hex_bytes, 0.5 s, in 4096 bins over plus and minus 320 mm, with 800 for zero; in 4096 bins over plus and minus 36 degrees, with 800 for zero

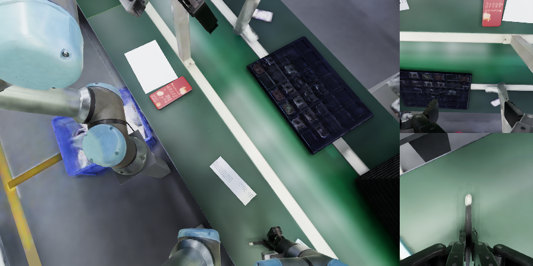R 233 734 -190, -14 99 -1, -9 0 100, 9. L 4 339 364, 42 87 24, -54 3 84, 88. Camera 765, 0 96 27, 100 0 0

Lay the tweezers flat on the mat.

8927C38178737FF4FDFFA800800800800800800000
